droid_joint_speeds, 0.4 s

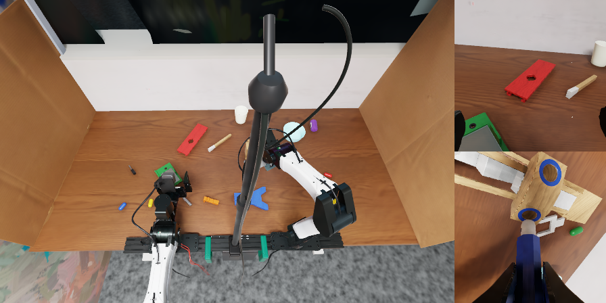R joints 26 82 62 -43 11 -95, 330 -139 157, 50 2 -87, 77 44 45, 17. L joints -3 0 1 -7 1 -8, 242 240 172, 99 -4 -10, -3 -99 13, 91. Camera -184 42 995, 55 -2 -84, -2 -100 1

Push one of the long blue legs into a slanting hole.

[0.00, 0.02, -0.01, 0.02, -0.03, 0.00, 0.98, 0.00, 0.00, 0.00, 0.00, 0.00, 0.00, 0.00]
